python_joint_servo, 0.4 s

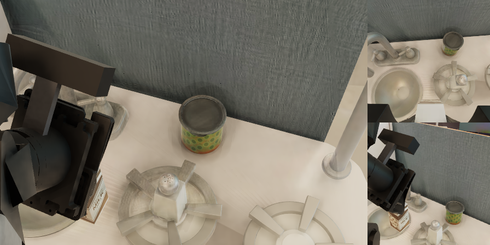R joints 27 28 30 -56 20 27, 141 27 151, 64 -6 -76, -11 -99 -1, 34. Camera -84 -166 672, 53 16 -83, 29 -96 0
arm.servo_j([0.473, 0.488, 0.522, -0.979, 0.353, 0.470])
arm.gripper.move(0.034)

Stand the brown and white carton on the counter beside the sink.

arm.servo_j([0.601, 0.467, 0.339, -0.919, 0.461, 0.645])
arm.gripper.move(0.000)
